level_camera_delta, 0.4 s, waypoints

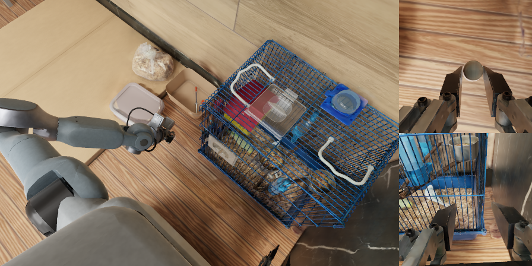R 265 837 -79, 60 42 68, 75 0 -66, 40. L -126 1027 397, 26 89 37, 83 -1 -56, 22. Camera 1197, 0 93 36, 100 0 0

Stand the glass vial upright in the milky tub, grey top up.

R500500500500500500499 L523494668501490500479
